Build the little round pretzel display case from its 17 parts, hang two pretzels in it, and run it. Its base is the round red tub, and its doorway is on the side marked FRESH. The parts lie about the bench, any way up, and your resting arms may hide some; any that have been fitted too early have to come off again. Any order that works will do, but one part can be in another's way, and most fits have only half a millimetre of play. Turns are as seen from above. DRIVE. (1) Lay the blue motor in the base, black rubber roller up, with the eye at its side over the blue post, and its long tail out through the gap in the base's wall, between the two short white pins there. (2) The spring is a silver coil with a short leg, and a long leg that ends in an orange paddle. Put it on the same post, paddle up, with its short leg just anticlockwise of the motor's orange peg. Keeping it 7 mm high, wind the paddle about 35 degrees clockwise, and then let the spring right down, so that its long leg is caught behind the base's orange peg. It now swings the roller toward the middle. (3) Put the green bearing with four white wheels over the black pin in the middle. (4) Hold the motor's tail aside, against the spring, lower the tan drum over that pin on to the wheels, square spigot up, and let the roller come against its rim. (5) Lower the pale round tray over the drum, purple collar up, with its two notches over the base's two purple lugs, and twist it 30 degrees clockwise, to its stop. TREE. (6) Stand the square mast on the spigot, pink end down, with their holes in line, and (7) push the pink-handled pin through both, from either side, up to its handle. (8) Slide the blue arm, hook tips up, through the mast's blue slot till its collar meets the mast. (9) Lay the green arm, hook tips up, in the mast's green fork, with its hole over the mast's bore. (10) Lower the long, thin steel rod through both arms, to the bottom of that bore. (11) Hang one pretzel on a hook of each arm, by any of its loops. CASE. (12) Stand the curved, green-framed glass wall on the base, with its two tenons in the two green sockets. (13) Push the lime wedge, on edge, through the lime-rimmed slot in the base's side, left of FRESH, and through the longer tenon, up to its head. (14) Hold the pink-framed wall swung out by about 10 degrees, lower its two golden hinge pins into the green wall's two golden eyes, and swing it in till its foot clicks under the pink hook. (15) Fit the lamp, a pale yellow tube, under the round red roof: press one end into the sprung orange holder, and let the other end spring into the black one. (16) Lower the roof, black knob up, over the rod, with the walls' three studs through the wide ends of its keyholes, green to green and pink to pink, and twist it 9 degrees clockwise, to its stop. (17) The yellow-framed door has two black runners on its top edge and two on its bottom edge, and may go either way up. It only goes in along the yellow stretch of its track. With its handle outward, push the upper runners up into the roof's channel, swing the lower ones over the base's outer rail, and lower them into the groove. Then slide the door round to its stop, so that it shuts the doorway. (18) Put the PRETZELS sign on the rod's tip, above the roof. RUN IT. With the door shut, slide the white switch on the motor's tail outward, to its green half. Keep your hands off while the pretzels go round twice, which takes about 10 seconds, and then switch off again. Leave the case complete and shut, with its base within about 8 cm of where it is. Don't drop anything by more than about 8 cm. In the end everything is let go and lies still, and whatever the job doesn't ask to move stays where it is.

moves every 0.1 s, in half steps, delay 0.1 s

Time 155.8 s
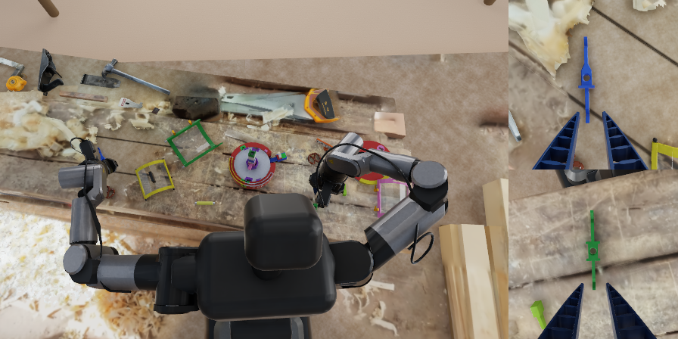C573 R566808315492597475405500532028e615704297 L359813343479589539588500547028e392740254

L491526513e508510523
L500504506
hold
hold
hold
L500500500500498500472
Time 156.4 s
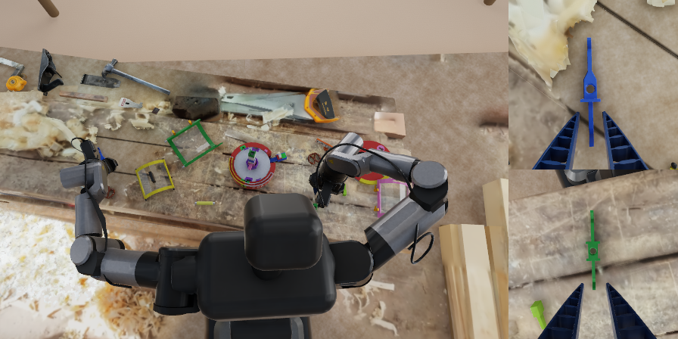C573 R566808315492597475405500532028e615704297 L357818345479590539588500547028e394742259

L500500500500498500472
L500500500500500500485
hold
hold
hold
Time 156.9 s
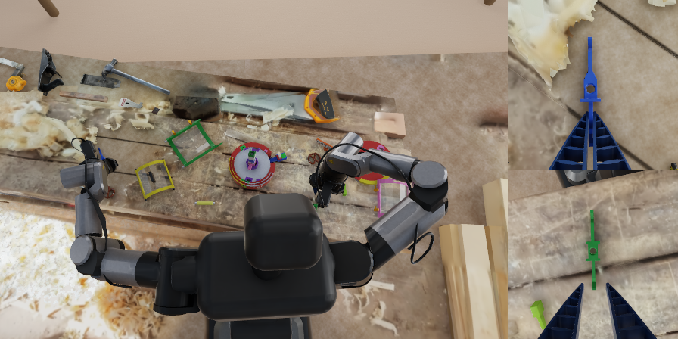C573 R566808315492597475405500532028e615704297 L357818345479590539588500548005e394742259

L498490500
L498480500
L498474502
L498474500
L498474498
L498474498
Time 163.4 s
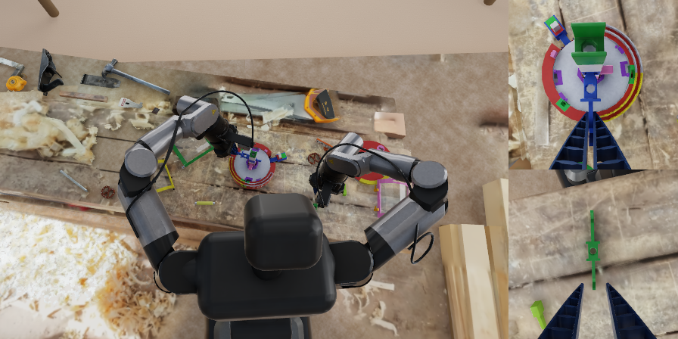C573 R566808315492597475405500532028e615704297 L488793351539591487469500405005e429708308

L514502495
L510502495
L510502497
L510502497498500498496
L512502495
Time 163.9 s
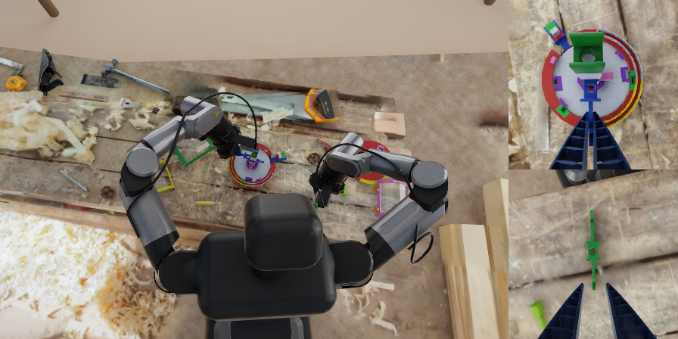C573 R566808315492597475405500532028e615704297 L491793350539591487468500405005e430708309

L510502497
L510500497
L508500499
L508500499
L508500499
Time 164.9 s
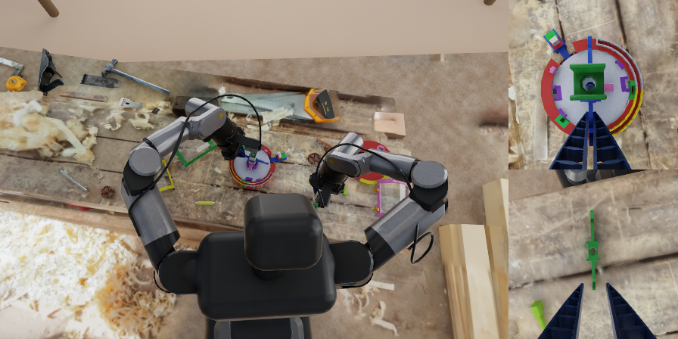C573 R566808315492597475405500532028e615704297 L495793349540591486469499405005e431708309

L502502500498500494496
L498504500497500488496
L498504500497498492496
hold
hold
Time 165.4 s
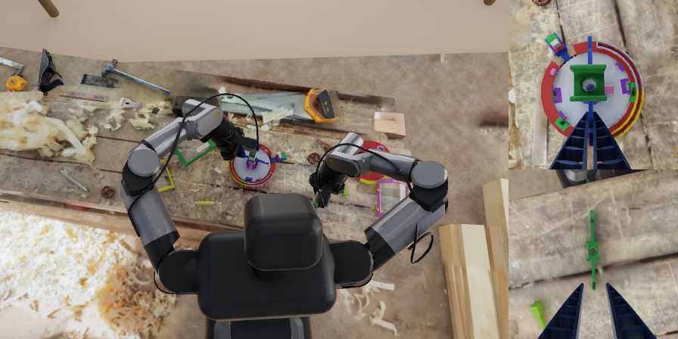C573 R566808315492597475405500532028e615704297 L495794349544589485468500405005e430710309

hold
L500498496500492500496
L498500494500482502496
L496500494502478502496
L496500494502478502496
L494500494500480502496
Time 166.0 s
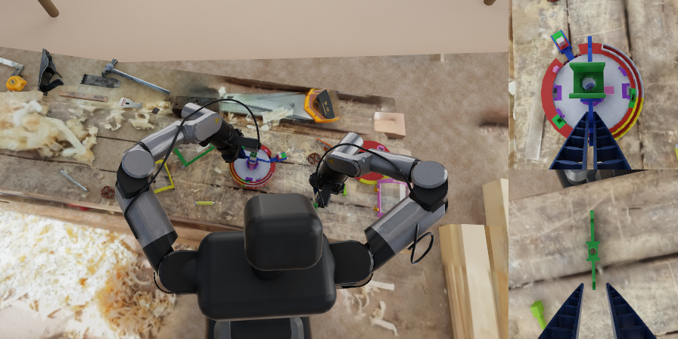C573 R566808315492597475405500532028e615704297 L495794348545589491481499402005e427708307

L496500494500480502496
L496500496502488500496
hold
hold
hold
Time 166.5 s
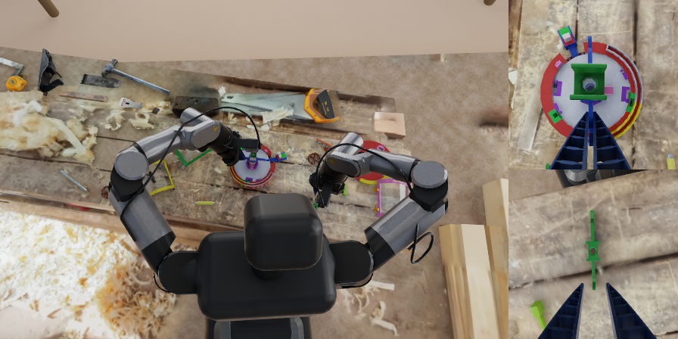C573 R566808315492597475405500532028e615704297 L495794347545589496492500400005e424705305

hold
L496502498500486498496
L494502494498474496496
L497500490500470498496
L499500490502470500496
L499500490502472500496
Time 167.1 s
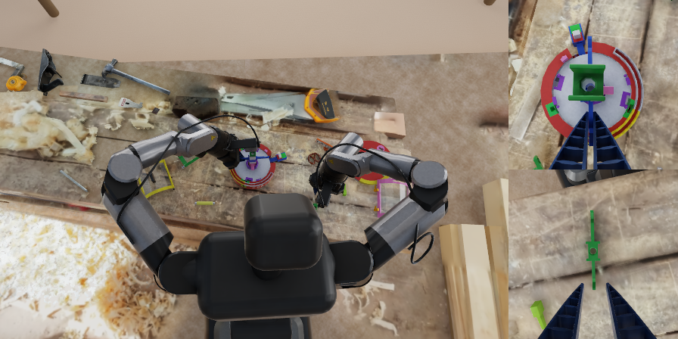C573 R566808315492597475405500532028e615704297 L494794345547588504511499401005e420702303

L499500490500470500496
L501500490500470500496e489488489
L501500492502472500496e489494491
L502500494502484500496
L502500494500486500496
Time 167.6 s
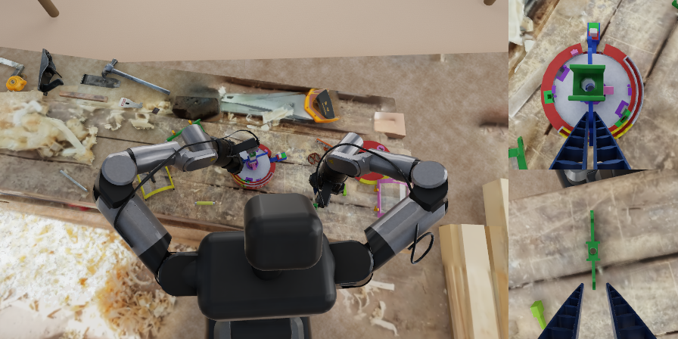C573 R566808315492597475405500532028e615704297 L495794343544588517537499407005e418698300

L502500496500480500496
L502500494502484500496e490510497
L502500494502484502496e486520497
L504500494500478500496
L504500494500482500496
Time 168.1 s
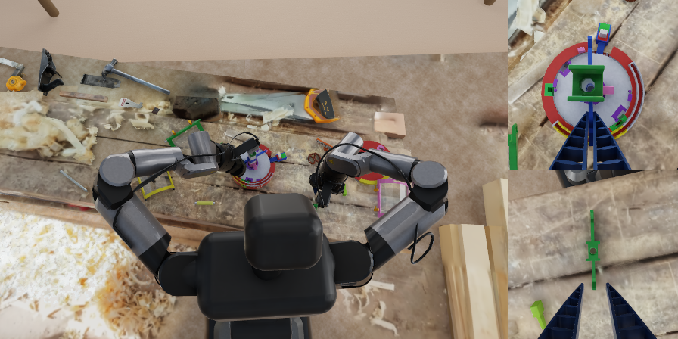C573 R566808315492597475405500532028e615704297 L495794342540588525553499415005e418698300

L504500494500482500496
L504500494500478500496e496518502
L504500494502482502496e496522504
L506500494500482500496
L508500495500480500496
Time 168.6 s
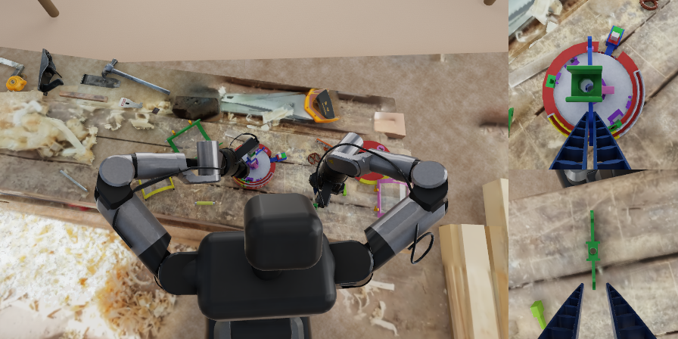C573 R566808315492597475405500532028e615704297 L496794341535588531567500425005e417700300

L506500494500482500496
L504500496502492500496
Le498514502
Le496512500
hold
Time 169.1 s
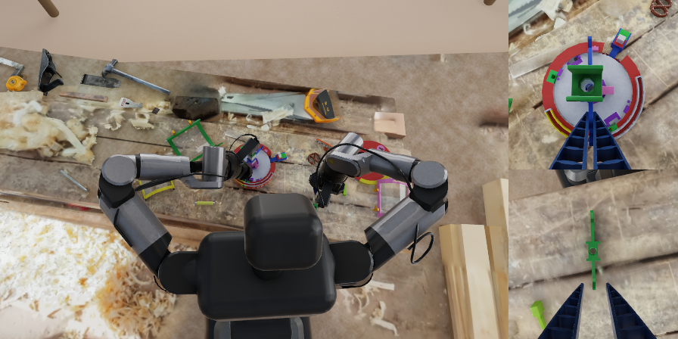C573 R566808315492597475405500532028e615704297 L496794340531588536575500434005e418702301

hold
hold
L502500500500500500514
L502500502500500500514
L500500500500500500511
hold
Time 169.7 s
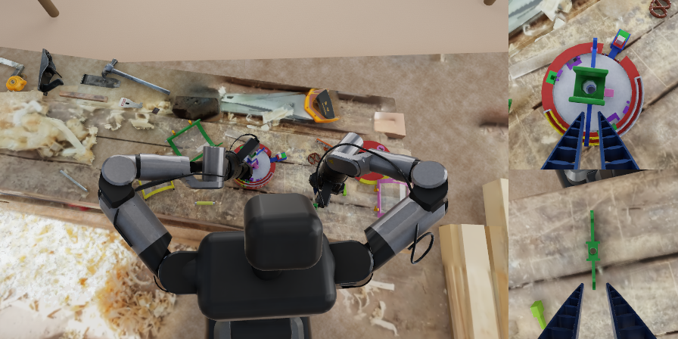C573 R566808315492597475405500532028e615704297 L497794340532588536575500434017e418702301

hold
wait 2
L494492494
L491482487
L489476485
L493482491500502500500
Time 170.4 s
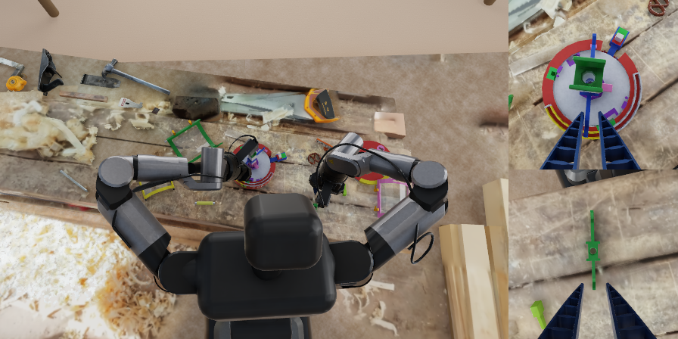C573 R566808315492597475405500532028e615704297 L496792338531588535575500434017e417701300

L495490486500506500483e483510489
L498494478500510500483e481514489
L498496470498512500493
L499496480498508500500
L511502487500506500500
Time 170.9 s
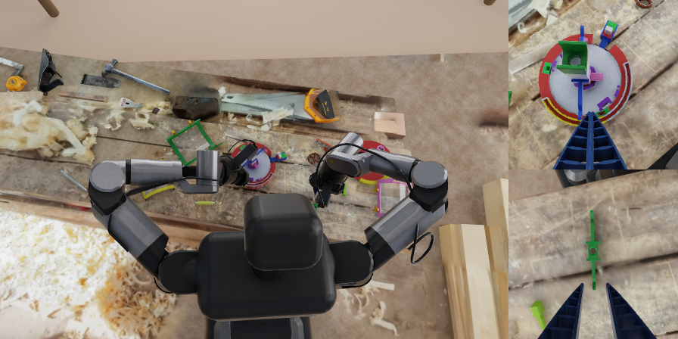C573 R566808315492597475405500532028e615704297 L494790333533589532570500429000e413702298

L521508489500506500500
L525514486500508500500
L521512489500506500500e509526513
L513518493e505532510
L512522495498504500500
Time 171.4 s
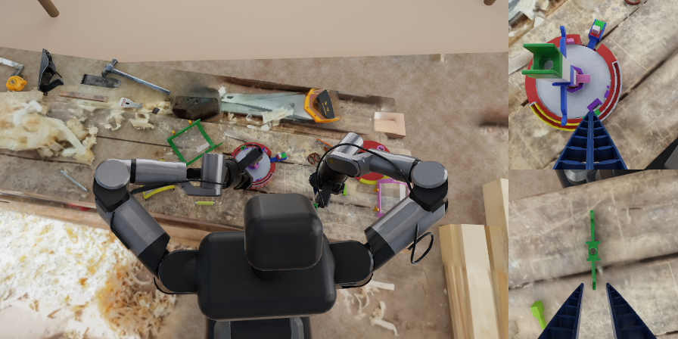C573 R566808315492597475405500532028e615704297 L499792331535588531566500425000e415704299

L508524495
L506520496
L502520496
L500520498e498528500
L500520498e496532500
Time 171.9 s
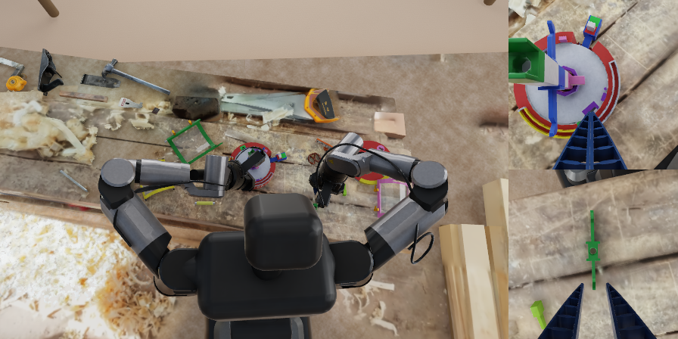C573 R566808315492597475405500532028e615704297 L500797330535589530565500424000e416709301

L502516500
L502514500
L500512500
L500512498
L500512498e496522498
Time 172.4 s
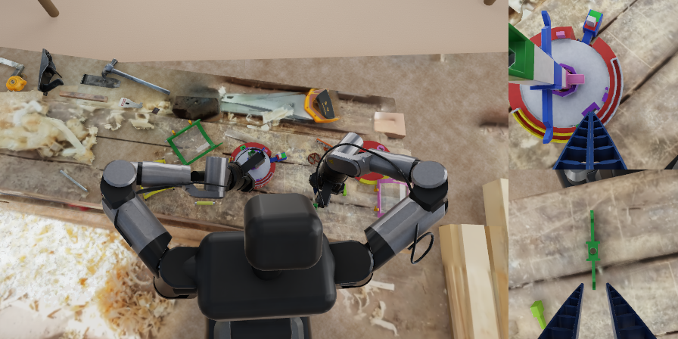C573 R566808315492597475405500532028e615704297 L500800331535589530565500424000e416714301

L500512498e496524498
L502510500
L500508500
L500508500
L500508498
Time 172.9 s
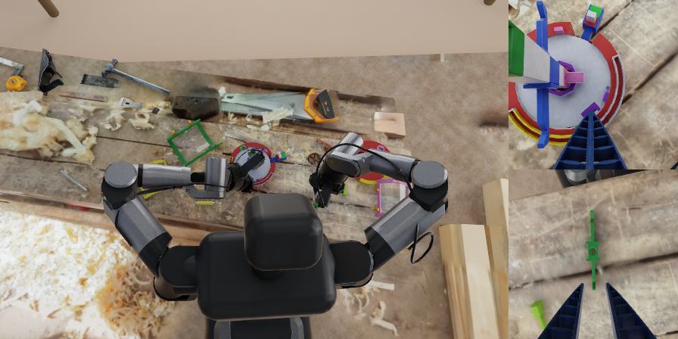C573 R566808315492597475405500532028e615704297 L500802331535589530566500424000e415717301

L502510498
L500510498e498522496
L500510498e496524496
L502510500
L502510500
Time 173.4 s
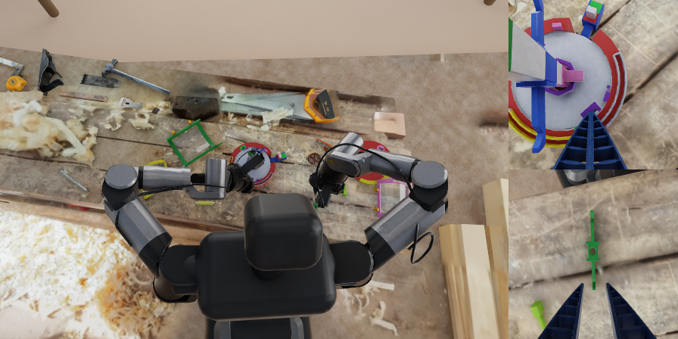C573 R566808315492597475405500532028e615704297 L500805330535589530565500424000e415720300

L500508500
L500504498
hold
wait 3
L502510498510504501500
L502516498520506499500
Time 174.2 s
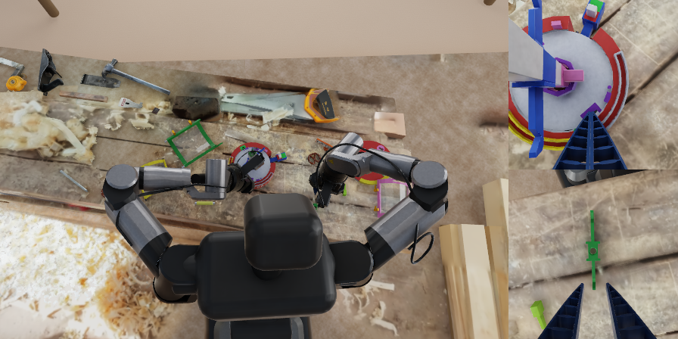C573 R566808315492597475405500532028e615704297 L500806331535588532565501424000e415722300

L499518492514504499500
L497514492
L496508498e493528487
L496506500e493528487
L496502502
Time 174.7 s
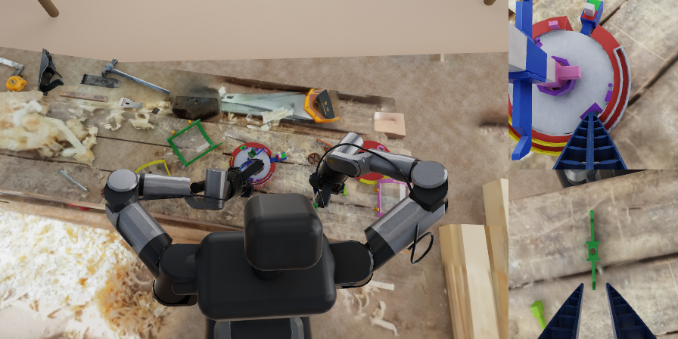C573 R566808315492597475405500532028e615704297 L500809331536585538563507423000e413727297

L492500503
L490500503
L490500503
L490500503
L490500503e491510489
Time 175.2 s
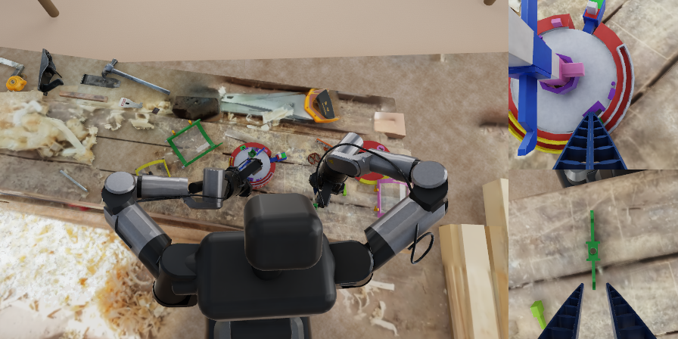C573 R566808315492597475405500532028e615704297 L498809331537585538563507423000e412729296

L494500502e495512492
L496500502
L498496500
L500490500
L502482494500500502530
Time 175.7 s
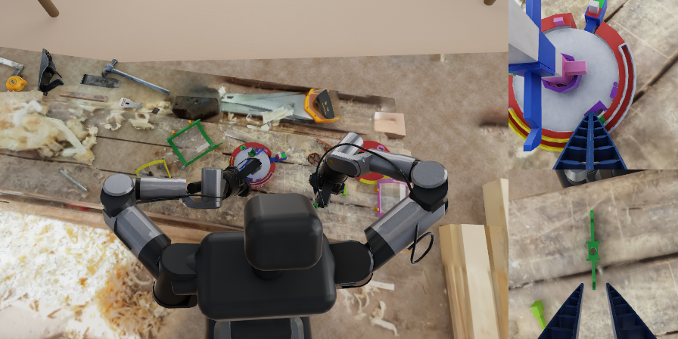C573 R566808315492597475405500532028e615704297 L498809331537585538563507423000e411730295

L505474492502500500530
L507470490502500500521
L503470490
L502478494e496504496
L500490500e496510494
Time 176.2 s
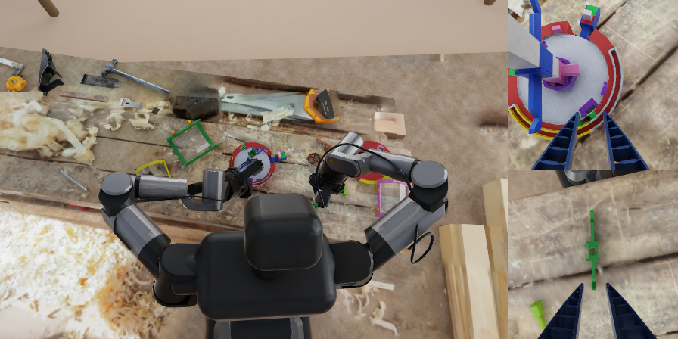C573 R566808315492597475405500532028e615704297 L499803328536585538563508423029e411727296

hold
hold
hold
R498524496e496510506
R499570488e489532515
R500582478e489540517
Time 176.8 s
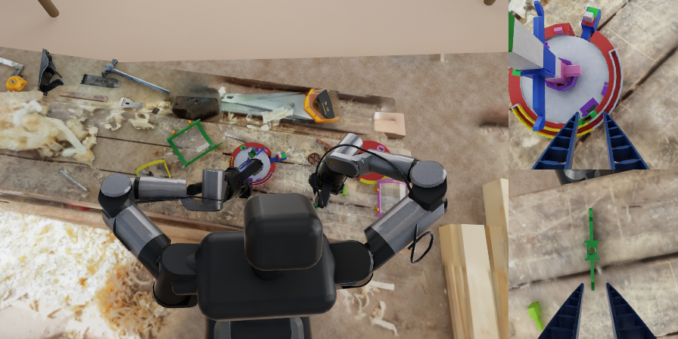C573 R566811316491597476405499532028e615705297 L499802328536585538563508423029e411728295

R501546480e493524510
R501512492
hold
hold
hold
R500502500500498500473
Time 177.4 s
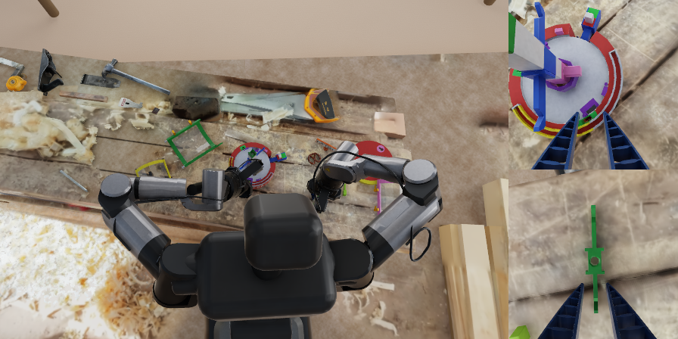C573 R566819313492597475405500532028e613709299 L499802328536585538563508423029e411728295

R500500500500498500473
R500500500500500500486
hold
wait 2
R500482500
R500464500
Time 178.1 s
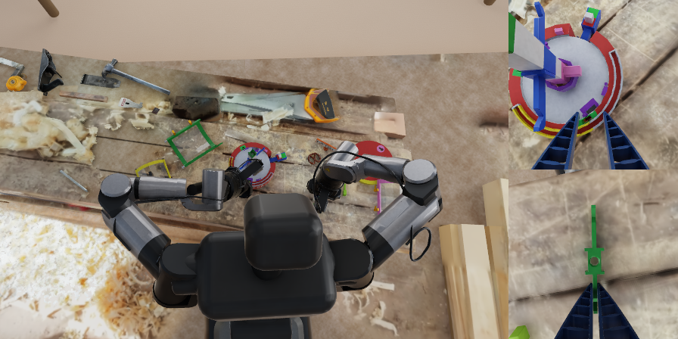C573 R566819313492597475405500531005e614709299 L499802328536585538563508423029e411728295

R498454504
R496454504e515492481
R496470502e513500487
R496490502
hold
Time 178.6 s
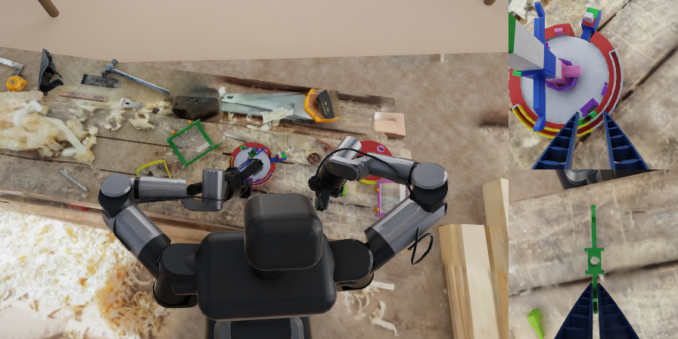C573 R566810313492597475405500531005e616706296 L499802328536585538563508423029e410728295

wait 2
L494500500e496496498
L478500502500502504500e489490491
L456498505497502510500e477480484
L435496505497502512500e468470476
L415492506499504514500e458458465
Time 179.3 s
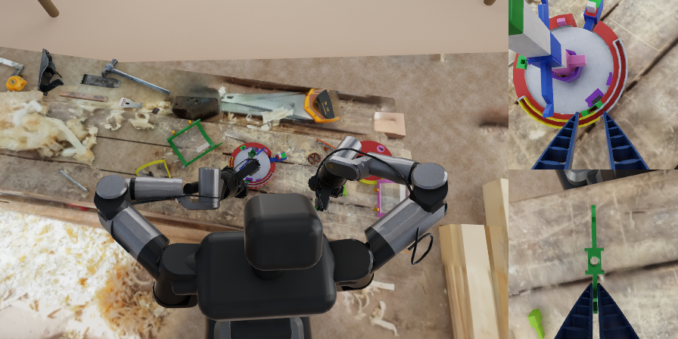C573 R566810313492597475405500532005e616707296 L493802328533587536561509421029e408725292

L402488503497506516500e455448455
L394480500497506516500e454442447
L390472498497506516500e454438437
L388464492497506516500e459434429
L391456486497506512500e464430419
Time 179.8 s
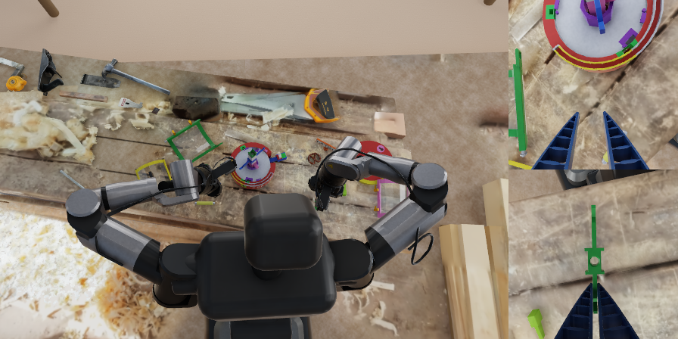C573 R566810313492597475405500532005e616707296 L467798327522593530553514417029e397712279

L395450482499504510500e472428412
L401446481501504510500e481428408
L411440478503504508500e491432407
L421438478506504504500e499436404
L431438477506502504500e507442406
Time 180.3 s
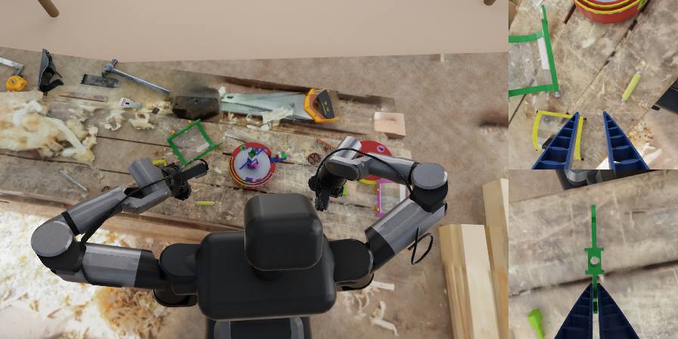C573 R566810313492597475405500532005e616707296 L443785321517594529546518413029e392695257

L439438480508502503500e514448413
L449440482510502503500e520452419
L457448485510500503500e523460427
L467454488510502503500e522468439
L475460490508500503500e522476451
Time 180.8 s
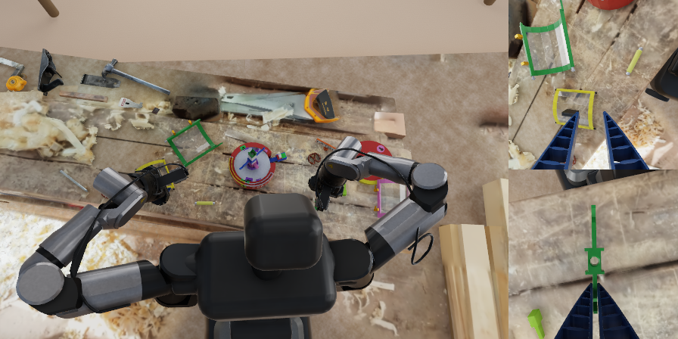C573 R566810313492597475405500532005e616707296 L430770316516593534542525413029e395683237

L480470493506500502500e517482465
L488482497e512490479
L494492500e505496490
L498496502
L498498502
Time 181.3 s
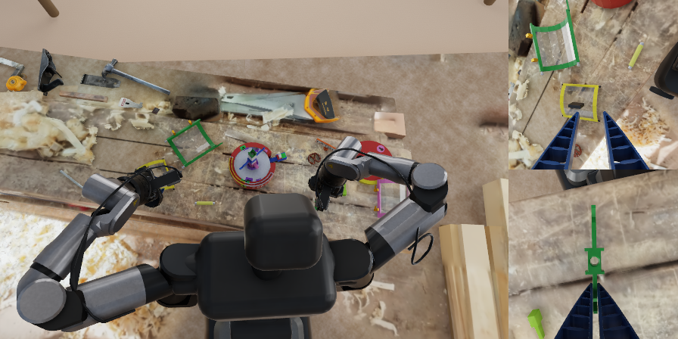C573 R566810313492597475405500532005e616707296 L427766314515592537541528413029e398680230

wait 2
L496498504e500500500
L491500509502502502500e500500504
L483502517504506504500e497502510
L474504524504510506500e493504516
L464508529501512508500e490508521
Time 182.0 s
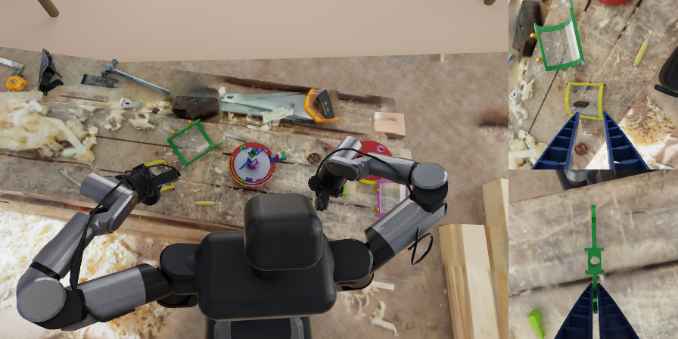C573 R566810313492597475405500532005e616707296 L425765317514591539537531413029e398680231

L456512533501514510500e490510527
L447514536503516512500e490512529
L439518538503518514500e488514531
L433524539501520514500e487516535
L425530539499520516500e487520539
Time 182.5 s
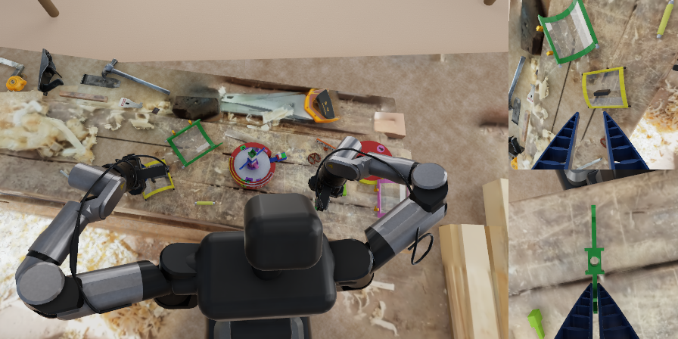C573 R566810313492597475405500532005e616707296 L411768326510591539519537409029e395683238

L421534536499520518500e487524539
L417538532499522518500e487526537
L412544524497524520500e487528537
L409550517495524520500e489532537
L409554511493524520500e489534537
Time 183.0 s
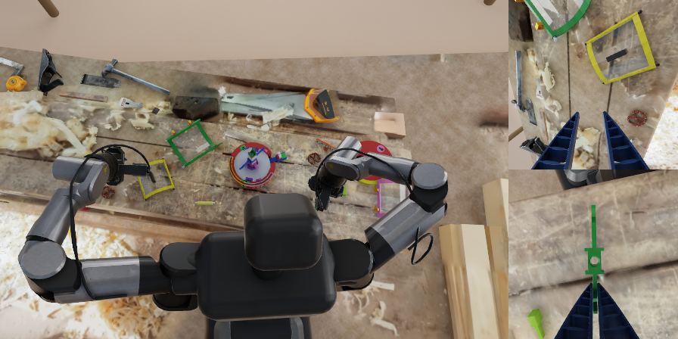C573 R566810313492597475405500532005e616707296 L390777335502593537492537408029e392689247

L409556506490522521500e491536535
L410556498488522521500e492536531
L413558490489524519500e492538529
L415560480487522519500e494540524
L423558476487520517500e494540522
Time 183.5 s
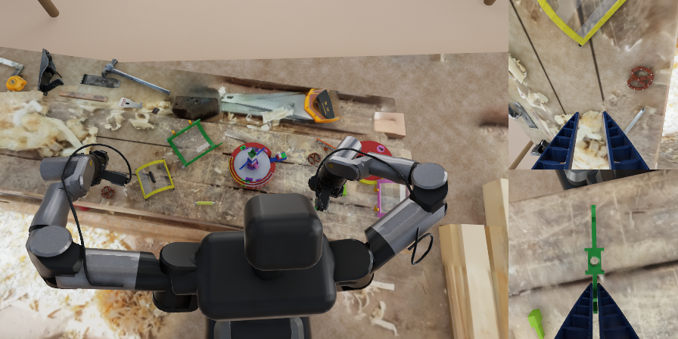C573 R566810313492597475405500532005e616707296 L366790335491595530465525410029e390698255

L430556471485520515500e497538520
L434550469485518515500e497534518
L440546466485516513500e499532514
L448542466485516511500e499528512
L458538467487514509500e499524510
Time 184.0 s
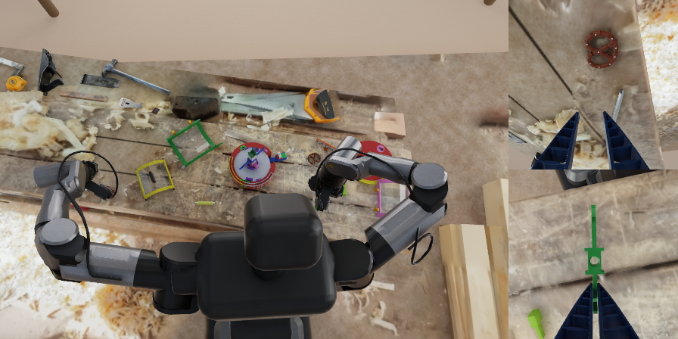C573 R566810313492597475405500532005e616707296 L351801329483596522448510415029e389706260

L468530474489510507500e500520506
L476522478494506506500e500516504
L489514489e500508502
L496506496e500504502
hold
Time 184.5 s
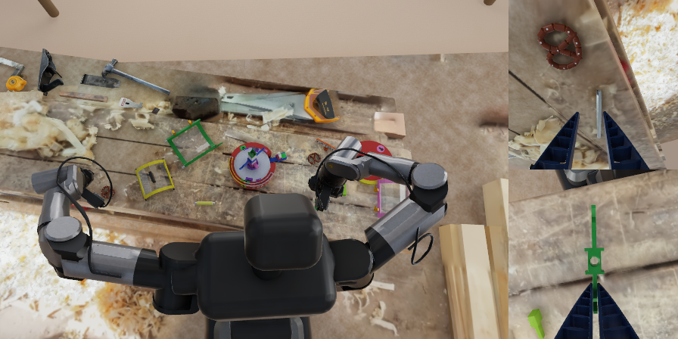C573 R566810313492597475405500532005e616706296 L343807323479596516441501419029e389710261

hold
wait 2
R485476507502514496496
R471452514504530494496
R459438519506532494496
R461440519506534494496
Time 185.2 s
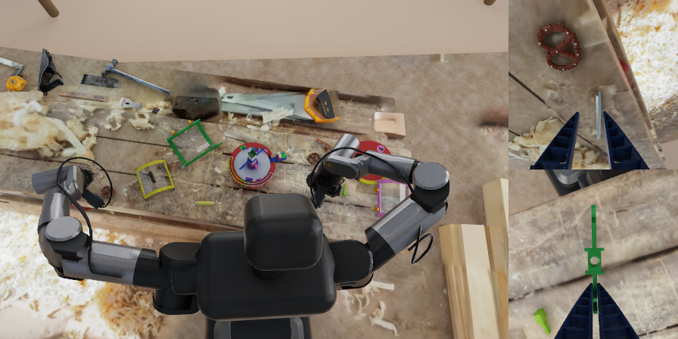C573 R562804314492597478411503545005e615704296 L343808323479596516441500419029e389710261

R461444519506534496496
R461446519506532496496
R461448519506532496496
R461450519506532496496
R461452519506534496496
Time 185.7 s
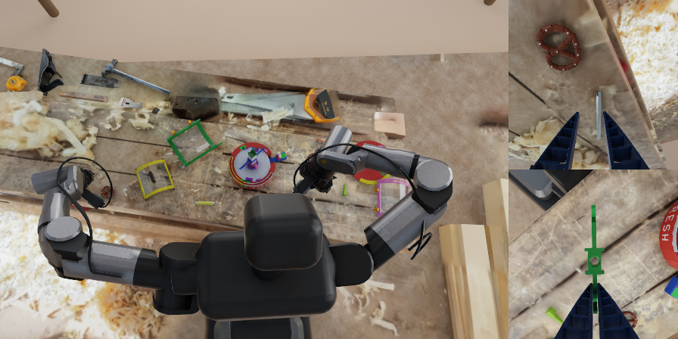C573 R553791319490598485431504572005e612698298 L343808323479596516441500419029e389710261

R461454519506534498496
R461458517504534498496
R461462517504534498496
R461464519506534500496
R463464519506534500496
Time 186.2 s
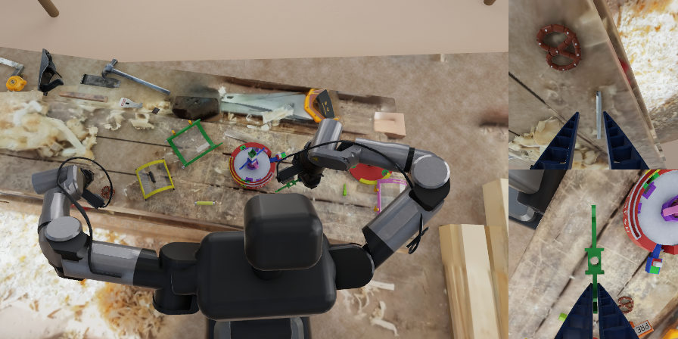C573 R544781323488599492459502591005e607693300 L343808323479596516441500419029e389710261

R461468519504534500496
R461470519504534500496
R461474519504534500496
R461474519504534502496
R461478517504534502496
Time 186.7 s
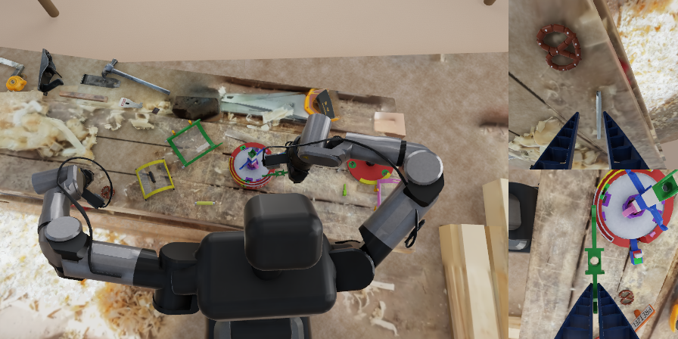C573 R534774328487599499491499600005e601689303 L343808323479596516441500419029e389710261

R461480517504536502496
R461484519504534502496
R463486519504534502496
R463490519504534504496
R463492519504534504496
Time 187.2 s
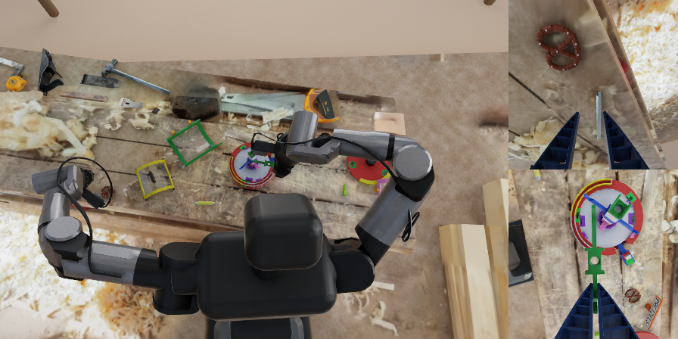C573 R525769332485599506525498597005e594686306 L343808323479596516441501419029e389710261

R465496519504536504496e475508514
R463496519504534504496e477514516
R461500515502534506496
R461502515503534508496
R465504516504532506496
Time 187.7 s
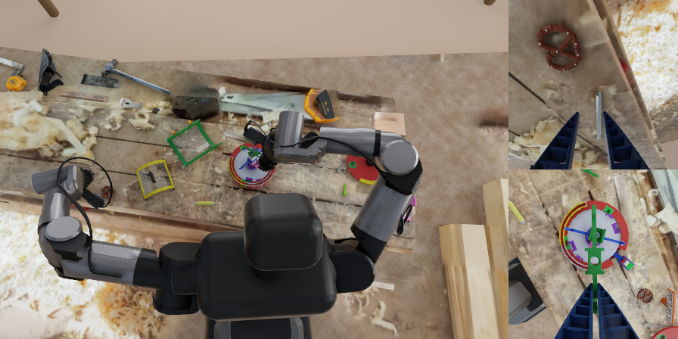C573 R515769336483598514556498583005e587686310 L343808323479596516441501419029e389710261

R473506514502526504496
R477506512502520504496e483516511
R485510509502512504496e493520512
R490514501500506502496
R494514502500506500496
